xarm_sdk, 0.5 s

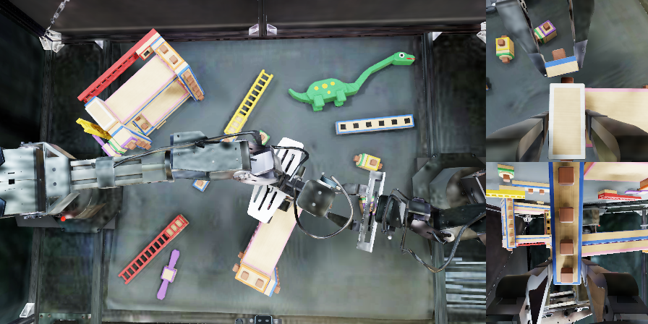R -14 -117 193, 20 95 -25, -98 22 3, 31. L 6 -60 199, -20 -45 -87, -90 43 -1, 31. Camera -6 5 862, 10 6 -99, 0 -100 -6
right.set_servo_cartesian([-14.4, -117.4, 192.9, 172.8, 75.5, -109.7])
right.set_gripper_position(429)
left.set_servo_cartesian([5.6, -59.5, 199.1, -179.3, -29.3, -116.0])
left.set_gripper_position(431)

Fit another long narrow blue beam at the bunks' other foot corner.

right.set_servo_cartesian([-12.1, -114.4, 193.7, 172.5, 75.5, -110.3])
right.set_gripper_position(0)
left.set_servo_cartesian([5.6, -59.5, 199.0, -179.3, -29.3, -116.0])
left.set_gripper_position(0)
